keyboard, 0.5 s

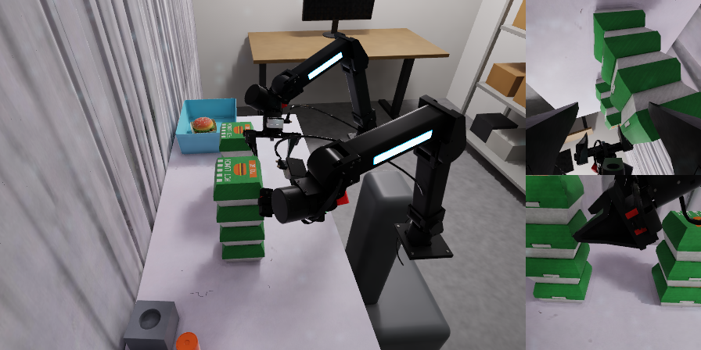R 26 539 757, -1 52 -86, 100 8 4, 83. L 42 536 547, -37 73 58, -93 -32 -19, 82. Camera 794, 0 62 78, 100 0 0

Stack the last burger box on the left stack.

R> d31 r2 w31 i1 L> d50 r3 w2 j1
